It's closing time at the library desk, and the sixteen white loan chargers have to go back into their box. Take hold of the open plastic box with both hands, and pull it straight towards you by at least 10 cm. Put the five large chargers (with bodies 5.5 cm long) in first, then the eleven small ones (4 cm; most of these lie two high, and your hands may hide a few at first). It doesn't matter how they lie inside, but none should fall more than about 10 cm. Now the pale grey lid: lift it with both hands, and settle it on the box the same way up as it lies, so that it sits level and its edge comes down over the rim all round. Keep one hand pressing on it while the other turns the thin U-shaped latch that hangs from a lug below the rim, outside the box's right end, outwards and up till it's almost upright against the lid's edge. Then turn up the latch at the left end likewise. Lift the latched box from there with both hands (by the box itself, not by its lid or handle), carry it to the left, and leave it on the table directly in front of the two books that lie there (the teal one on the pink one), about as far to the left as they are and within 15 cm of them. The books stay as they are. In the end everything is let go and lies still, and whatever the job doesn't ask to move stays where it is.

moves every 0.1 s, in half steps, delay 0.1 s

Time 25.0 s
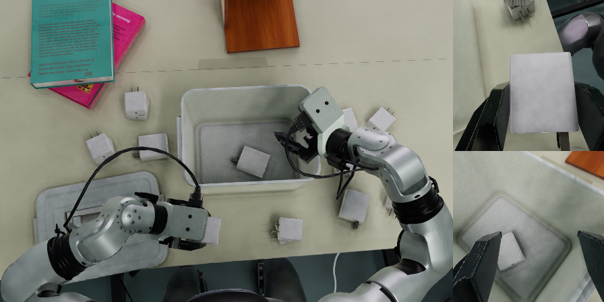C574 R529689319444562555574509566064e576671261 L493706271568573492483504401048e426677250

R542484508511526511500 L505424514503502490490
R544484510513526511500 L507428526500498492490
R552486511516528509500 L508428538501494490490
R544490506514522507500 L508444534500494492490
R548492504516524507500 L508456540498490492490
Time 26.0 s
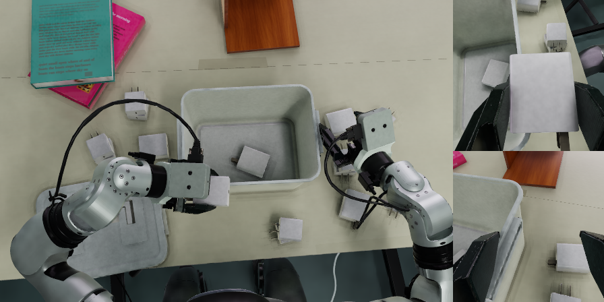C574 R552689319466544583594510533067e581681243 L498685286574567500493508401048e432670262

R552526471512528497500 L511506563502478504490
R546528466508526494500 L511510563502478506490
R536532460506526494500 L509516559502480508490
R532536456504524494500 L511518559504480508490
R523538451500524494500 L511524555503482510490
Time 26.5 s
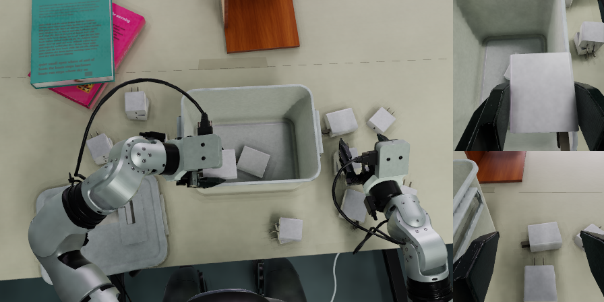C574 R562695313484539591599507515068e579688230 L501688297571570508505507400048e437669267

R519538449498522492500 L511526553503482512490
R511540446496522494500 L509528551503484512490
R507542444494522496500 L510530547503486512490
R499542442494522498500 L510532545503486512490
R495544440492522498500 L512532543505488512490
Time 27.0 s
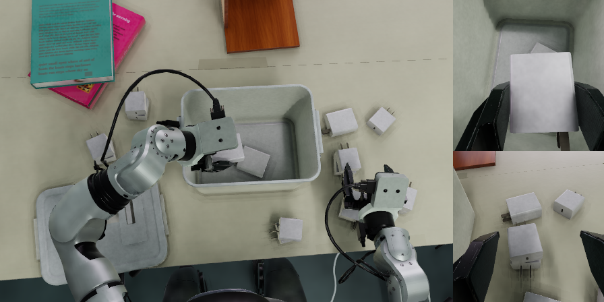C574 R566704301504540592600505494068e572692215 L503698308562577515517506402048e444671272

R492528460494512498500 L506516530506492508490
R490526463494510498500 L507512526506494506490
R490528461492510498500 L509512522506496504490
R490532457492512500500 L513514523506498504490
R487520471494506500500 L507504518506498502490
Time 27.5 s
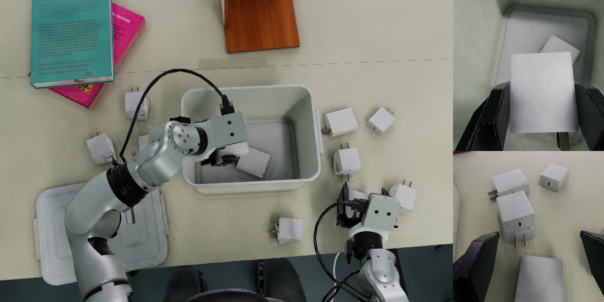C574 R566710293515542590598504482068e566693207 L505705312556581518521507403048e449673274

R487518475496504500500e497484478 L505504516
R487520477494504502500e499482480 L507502514504498500490
R489522475494506502500 L509504512
R491522478494506502500 L507504512
R491522476494504502500 L505502512504500500490
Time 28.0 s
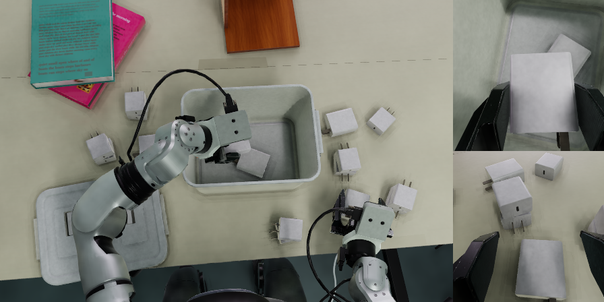C574 R565713289521543588597503475068e563692203 L506709314554582519523507403048e451674274

R489520475494504502500 L507502512
R489520475494504502500 L507502512
R491516480494502502500e503484488 L507498510
R491512486e508484490 L506492508
R491510488 L504488506
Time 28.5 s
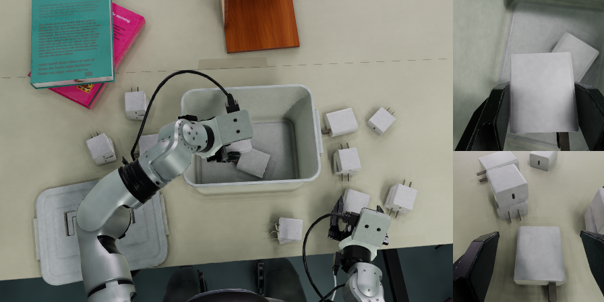C574 R565715287524544586596502472068e561692201 L507711315554582519523507403048e452675275

R493512488494500504500 L504488504
R493512488494500504500 L506488504
R493512488494500504500 L506488504
R493508490 L504488504
R494502496 L504490504
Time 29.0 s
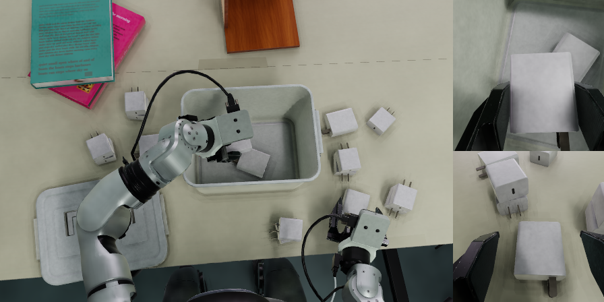C574 R565716286524546586596502472068e562690201 L507711315554582519523508403048e452675275

R496500498 L504490504
L502494502
hold
hold
hold
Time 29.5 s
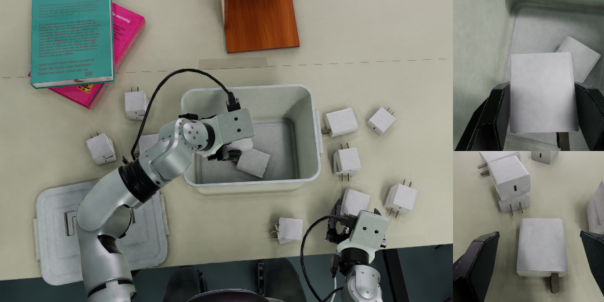C574 R564716285524546586596503472068e562690200 L507710316554581520523509403048e453675275

hold
R506522506500494500500 L500500500500500502516
R509540514500488498500 L500502500500500502516
R513554519500492498495 L486486501500500500511
R509556518 L470470500
R505538512500500498468 L458450500500502494500
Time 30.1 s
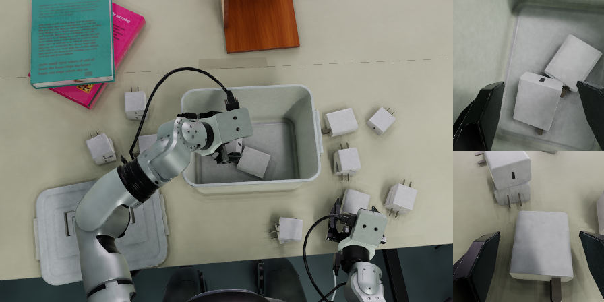C574 R565723287520546586597503476065e563692202 L506708316554582521523510403062e451674275

R504518504500500498471 L456440498501504488500
R502502502500498498483 L468452496501506488500
R502502502500498500486 L470450494501508484500
R502500502500498500486 L460446494501508480500
R502500502500500498486 L452438496501508476500
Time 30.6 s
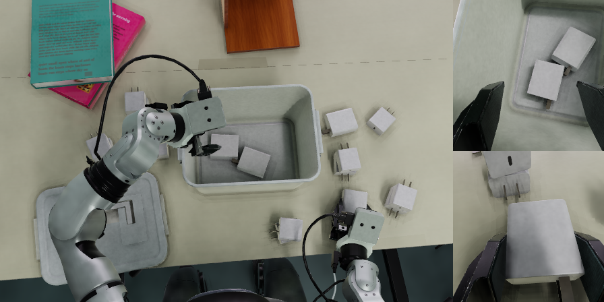C574 R565726288519546586597503477049e562693204 L496697317560577522522510403062e443669272

R502476506502498498490 L448450491497506476500
R501452510506496500490 L442456493495504476500
R497426520512488503490 L452474494495502482500
R495416528516482505490 L466488494497502488500
R493430526514482505490 L480500493494502494500
